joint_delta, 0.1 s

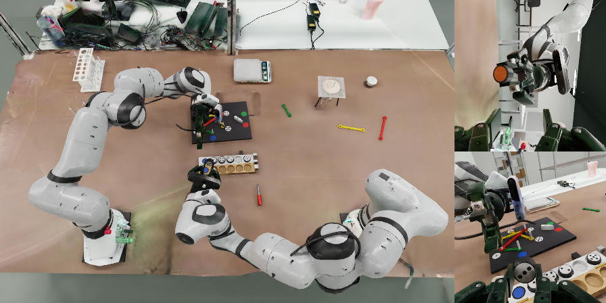R joints 136 73 -63 -91 -9 120 121, 225 107 133, 93 -18 -33, -25 -95 -18, 29. L joints -19 64 -19 -69 -30 55 50, 303 148 168, -100 0 0, 0 -3 100, 55. Camera -300 28 1286, 45 0 -89, 0 -100 0

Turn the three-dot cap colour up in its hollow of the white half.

R539566470510416506484471 L512481499466490519518501
